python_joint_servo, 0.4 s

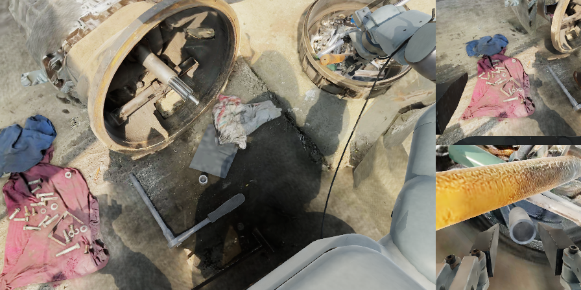R joints 9 37 -118 40 121 -33 -22, 398 -634 113, 4 -1 -100, -18 -98 0, 42. L joints 135 -50 -110 -122 -52 34 52, 302 446 541, 74 -32 -59, -39 -92 1, 101. Camera 154 35 1343, 22 -15 -96, -56 -83 0
right.servo_j([0.149, 0.654, -2.052, 0.703, 2.114, -0.573, -0.384])
right.gripper.move(0.042)
left.servo_j([2.352, -0.873, -1.924, -2.125, -0.906, 0.588, 0.900])
left.gripper.move(0.101)

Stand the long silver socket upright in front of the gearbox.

right.servo_j([0.100, 0.680, -2.053, 0.651, 2.133, -0.564, -0.402])
right.gripper.move(0.041)
